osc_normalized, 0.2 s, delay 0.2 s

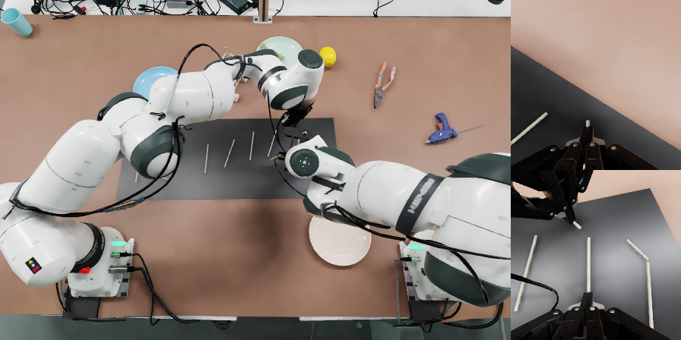R 324 -107 20, 43 -8 -90, -19 -98 -1, 3. L 455 -101 27, 2 2 -100, 57 -82 -1, 3. Camera -105 33 1017, 36 0 -93, 1 -100 0

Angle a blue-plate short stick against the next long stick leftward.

[0.000, 0.000, 0.000, 0.000, 0.000, 0.000, 1.00, 0.001, -0.001, -0.027, 0.007, 0.003, 0.001, 1.00]
